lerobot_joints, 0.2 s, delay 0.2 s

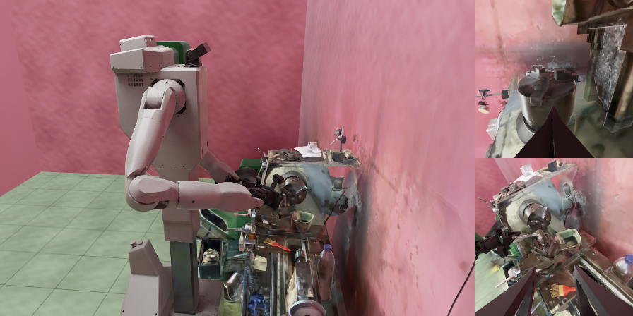R joints 0 -57 26 105 -52 -14 34, 500 -190 319, 40 85 -35, 82 -50 -27, 44. L joints -17 31 -32 -99 -60 33 -13, 458 185 159, 97 2 -23, -23 0 -97, 0. Torso joints -94. Base. Head 5 60. Camera 500 -1634 1024, -12 93 -34, 99 12 0
{"right_j1.pos": 0.0, "right_j2.pos": -56.6, "right_j3.pos": 25.5, "right_j4.pos": 104.9, "right_j5.pos": -51.7, "right_j6.pos": -14.2, "right_j7.pos": 34.5, "right_grip.pos": 49, "left_j1.pos": -17.2, "left_j2.pos": 30.5, "left_j3.pos": -31.6, "left_j4.pos": -99.5, "left_j5.pos": -59.8, "left_j6.pos": 33.2, "left_j7.pos": -12.7, "left_grip.pos": 0, "t1.pos": -94.0, "forward.pos": 0.0, "left.pos": 0.0, "turn_left.pos": 0.0, "pan.pos": 5.1, "tilt.pos": 60.2}

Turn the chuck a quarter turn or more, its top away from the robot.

{"right_j1.pos": 0.0, "right_j2.pos": -56.6, "right_j3.pos": 25.5, "right_j4.pos": 104.9, "right_j5.pos": -51.7, "right_j6.pos": -14.2, "right_j7.pos": 34.5, "right_grip.pos": 50, "left_j1.pos": -13.5, "left_j2.pos": 28.2, "left_j3.pos": -31.0, "left_j4.pos": -95.3, "left_j5.pos": -60.2, "left_j6.pos": 31.2, "left_j7.pos": -12.6, "left_grip.pos": 0, "t1.pos": -94.0, "forward.pos": 0.0, "left.pos": 0.0, "turn_left.pos": 0.0, "pan.pos": 5.1, "tilt.pos": 60.2}
